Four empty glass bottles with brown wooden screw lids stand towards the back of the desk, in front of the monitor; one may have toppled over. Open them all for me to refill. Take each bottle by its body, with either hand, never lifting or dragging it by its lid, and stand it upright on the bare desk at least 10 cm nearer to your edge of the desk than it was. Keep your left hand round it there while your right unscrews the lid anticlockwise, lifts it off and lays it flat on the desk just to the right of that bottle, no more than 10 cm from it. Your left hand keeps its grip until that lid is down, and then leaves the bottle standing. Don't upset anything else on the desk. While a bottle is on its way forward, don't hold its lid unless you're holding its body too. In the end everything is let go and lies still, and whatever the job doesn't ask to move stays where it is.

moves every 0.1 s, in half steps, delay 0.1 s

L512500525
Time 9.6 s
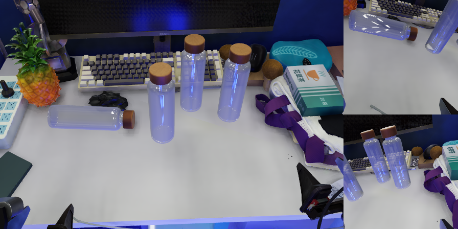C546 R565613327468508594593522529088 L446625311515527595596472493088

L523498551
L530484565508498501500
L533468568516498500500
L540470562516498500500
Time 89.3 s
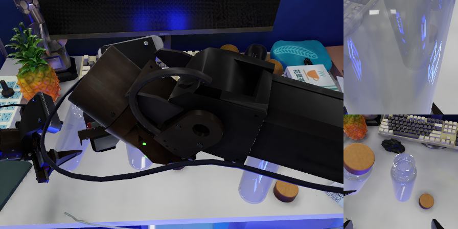C546 R485583327476563574595500531073 L453622346576542550548515414062

R491504471498512498500 L571468471512500459490
R491506473500512496500 L571470473510502461490
R492510477500512496500 L573476477510502463490
R494512483500512496500 L572478479510502465490
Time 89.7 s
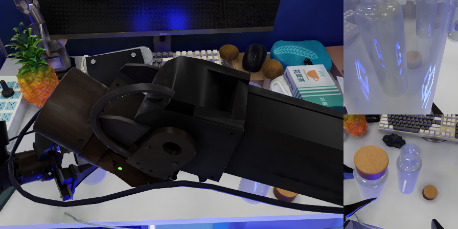C546 R482584321479564574596500526073 L466622340581524553554505416062

R495514491500512496500 L572484479509500469490
R494516495502510496500 L564490484509498473490
R498512500502508496500 L539484494510496481490
R500514504502508498500 L526492499509496487490
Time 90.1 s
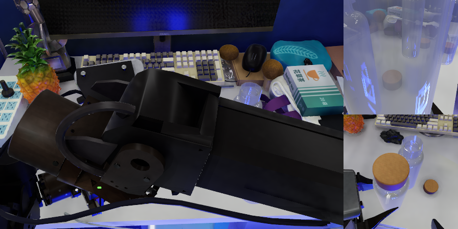C546 R481586319483565574597500522073 L478624336584511553554497416062

R499514508502508498500 L522502498509498491490
R499516510504506496500 L522508496507498491490
R499516510504506496500 L514504499509500495490
R499512510504506498500 L506502505508500497490
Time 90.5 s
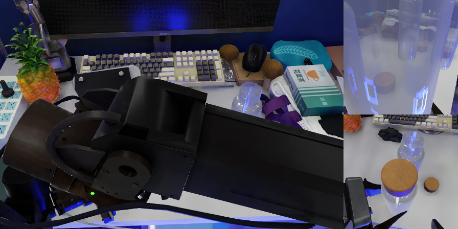C546 R480588320485565575598500520073 L481627335583508555555494417062

R499512510504504498500 L504504504508500499490
R501512510 L504502502508500499490
R501510510 L504498502508500499490
R501504510502504498500 L504500502508500499490
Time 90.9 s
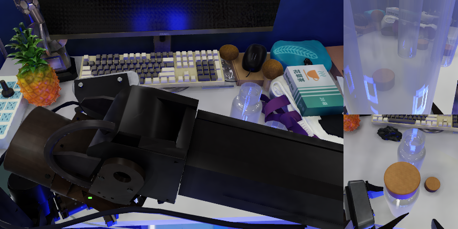C546 R479591321486565575598500519073 L482631335583508555555494417062

R501504510 L504502502508500499490
R503506508 L502498502508500499490
R502508504 L502490504508500499490
R502506504 L502486504508500499490
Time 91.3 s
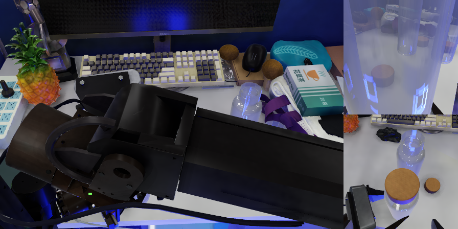C546 R480591321486565575598500518073 L482633335583509555555494417062

R502504504 L502486504508500499490
R502504504 L502486502508500499490
R502504502 L502486502508500499490
R502504502 L502486502508500499490
R502504502 L502486504508500499490
R502502504 L502486502508500499490
R502502504 L502486502508502499490
L502486502508502499490
L502486502508502499490
L502486502508502499490
L502486502508502499490
L502488502506502499490
